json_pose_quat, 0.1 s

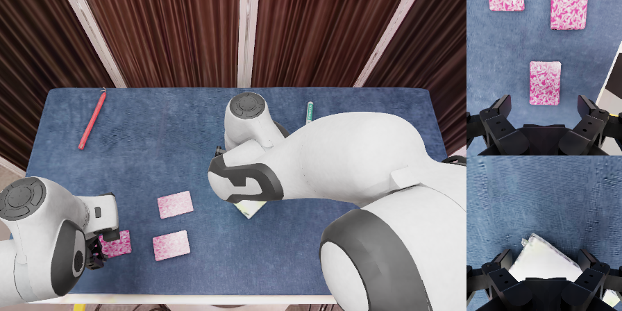R 529 -22 7, 0 1 -100, -15 -99 -1, 85. L 316 303 92, 0 0 -100, -96 -26 0, 84. Camera 181 -1 884, 40 0 -91, 1 -100 1
{"right": {"position": [0.529, -0.022, 0.007], "rotation": [0.006, -0.997, 0.076, 0.001], "gripper": 0.085}, "left": {"position": [0.316, 0.303, 0.092], "rotation": [0.002, -0.795, 0.607, 0.001], "gripper": 0.084}}

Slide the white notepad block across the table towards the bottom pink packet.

{"right": {"position": [0.490, -0.033, 0.012], "rotation": [-0.002, -0.996, 0.089, 0.001]}, "left": {"position": [0.316, 0.302, 0.092], "gripper": 0.085}}
